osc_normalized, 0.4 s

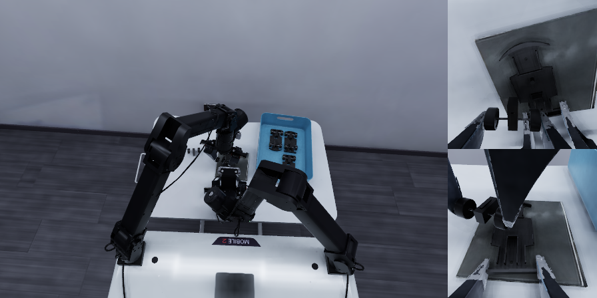R 300 24 12, 91 0 -42, 0 -100 1, 49. L 349 50 50, -6 4 -100, -32 -95 -2, 50. Camera -169 36 938, 54 1 -84, 4 -100 1

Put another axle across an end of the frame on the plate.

[0.003, 0.001, 0.000, 0.000, 0.000, 0.000, 0.04, -0.090, -0.091, -0.022, -0.017, -0.008, 0.267, 0.10]
